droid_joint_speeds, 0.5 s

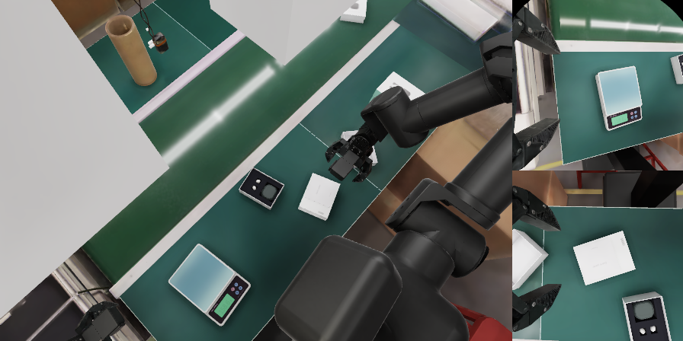R joints -2 -119 44 -138 -25 20 29, 223 -387 101, 0 9 -100, 100 3 0, 93. L joints -109 90 -121 -117 18 14 -66, 341 334 160, -3 -37 -93, -100 9 0, 108. Camera 166 59 1075, 24 -25 -94, -72 -69 0

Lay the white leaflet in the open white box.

[0.90, 0.63, -0.90, -0.24, 1.02, 0.64, 0.65, 0.15, 0.00, 0.00, 0.00, 0.00, 0.00, 0.00, 0.00, 0.00]
